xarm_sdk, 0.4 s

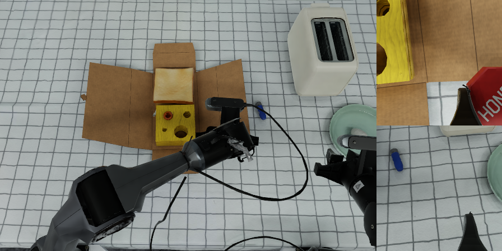R 216 -317 191, 71 -6 -71, -9 -100 0, 36. L 289 -78 92, 34 -2 -94, -7 -100 -1, 43. Camera -2 7 857, 39 1 -92, 1 -100 0
right.set_servo_cartesian([216.4, -317.0, 191.2, 179.7, -45.1, -4.7])
right.set_gripper_position(303)
left.set_servo_cartesian([289.4, -78.4, 92.3, -179.6, -19.7, -3.9])
left.set_gripper_position(369)

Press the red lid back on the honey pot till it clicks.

right.set_servo_cartesian([216.5, -316.8, 191.1, 179.8, -45.1, -4.8])
right.set_gripper_position(309)
left.set_servo_cartesian([353.7, 35.9, 101.3, -180.1, -19.9, 14.2])
left.set_gripper_position(0)
